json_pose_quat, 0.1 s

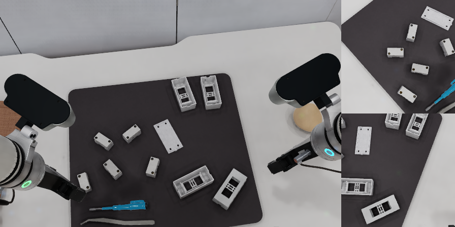R 298 -199 162, 19 8 -98, 42 -91 0, 52. L 306 191 156, 15 -11 -98, -66 -75 -2, 61. Camera 92 34 789, 45 -6 -89, -13 -99 0
{"right": {"position": [0.298, -0.199, 0.162], "rotation": [0.021, -0.971, -0.214, -0.104], "gripper": 0.052}, "left": {"position": [0.306, 0.191, 0.156], "rotation": [0.026, 0.932, -0.350, 0.092], "gripper": 0.061}}

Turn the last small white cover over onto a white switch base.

{"right": {"rotation": [0.020, -0.971, -0.215, -0.104]}, "left": {"position": [0.302, 0.197, 0.159], "rotation": [0.026, 0.935, -0.343, 0.089], "gripper": 0.062}}
